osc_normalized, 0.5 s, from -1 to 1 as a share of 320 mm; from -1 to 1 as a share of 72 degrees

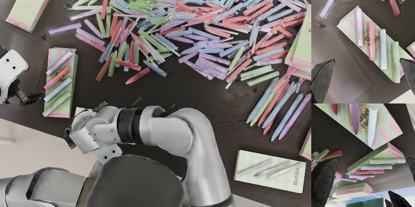R 143 172 93, 20 27 -94, -82 57 -1, 82. L 188 324 100, 48 -28 -83, -49 -87 1, 82. Camera 92 -3 951, 15 5 -99, 32 -95 0

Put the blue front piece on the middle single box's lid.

[0.002, 0.001, 0.000, 0.000, 0.000, 0.000, -0.99, 0.000, 0.000, 0.000, 0.000, 0.000, 0.000, -1.00]
